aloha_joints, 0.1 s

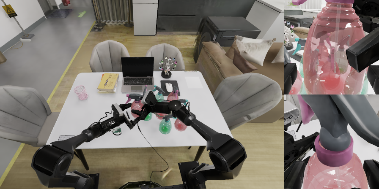R joints 26 83 -63 75 31 -85, 317 4 278, 42 82 -39, 90 -45 2, 69. L joints -25 91 -40 51 -51 -39, 306 20 236, 51 -86 -6, -86 -51 2, 89. Camera -115 0 864, 66 -3 -75, -5 -100 0
[-0.429, 1.587, -0.699, 0.884, -0.884, -0.685, 0.99, 0.447, 1.451, -1.101, 1.304, 0.545, -1.480, 0.77]

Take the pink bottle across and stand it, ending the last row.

[-0.304, 1.470, -0.581, 1.006, -0.960, -0.756, 1.00, 0.453, 1.454, -1.096, 1.297, 0.535, -1.471, 0.53]
